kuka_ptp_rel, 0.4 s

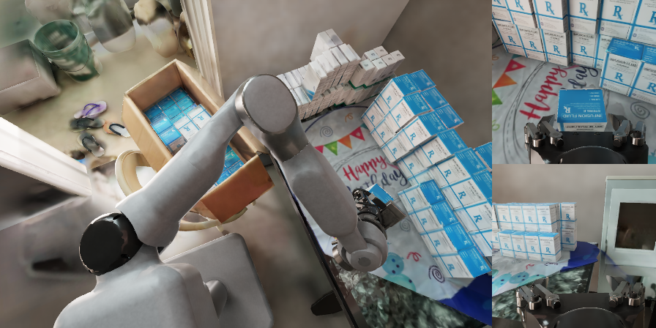R joints -99 63 71 134 36 -34 -25, 419 -331 174, 93 24 -29, 26 -97 2, 88. L joints 137 68 -92 -98 -148 -17 -72, 620 105 95, 67 24 -71, 34 -94 0, 82. Camera 194 100 843, 13 33 -93, 93 -37 0

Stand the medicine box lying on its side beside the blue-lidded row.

L: PTP_REL {A1 0.54, A2 0.38, A3 0.27, A4 1.12, A5 0.30, A6 0.40, A7 0.54}
L: GRIP(68.0)
